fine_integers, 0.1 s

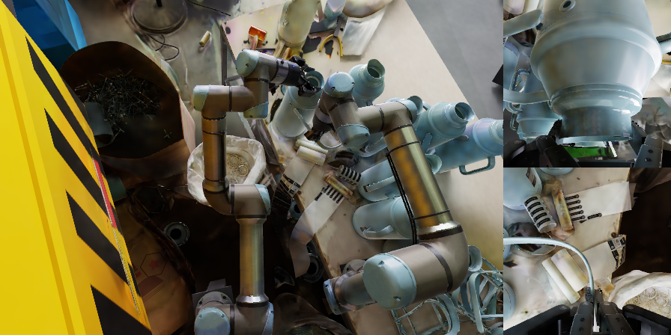R 561 -172 838, -14 -6 -99, -38 93 -1, 5. L 748 -189 926, 3 -86 -51, 100 3 0, 73. Camera 267 214 1782, 23 -13 -96, -19 -98 9
56080,-17200,83775,5764,-29389,553,470,74794,-18904,92569,15632,16143,-8891,7344

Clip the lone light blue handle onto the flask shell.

59771,-15199,83364,5759,-29311,494,3,74798,-18903,92572,15618,16150,-8902,3297
